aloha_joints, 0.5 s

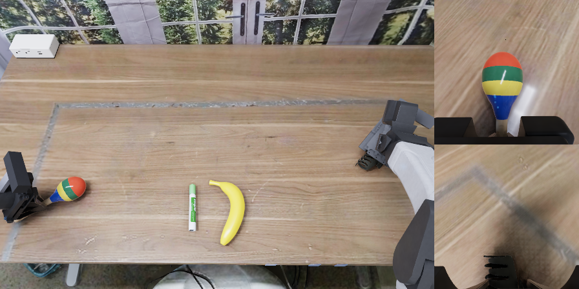R joints -17 138 109 -23 19 23, 537 -453 14, 46 -48 -75, -72 -69 0, 48. L joints 32 139 115 -69 39 95, 424 434 17, 29 -55 -78, -88 -47 0, 13. Camera 151 -4 765, 50 -1 -87, -4 -100 -1
[0.564, 2.419, 1.999, -1.208, 0.672, 1.662, 0.17, -0.296, 2.415, 1.897, -0.401, 0.330, 0.395, 0.65]

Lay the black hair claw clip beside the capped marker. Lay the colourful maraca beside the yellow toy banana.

[0.567, 2.338, 2.099, -1.397, 0.671, 1.666, 0.00, -0.286, 2.294, 1.886, -0.423, 0.378, 0.378, 0.08]
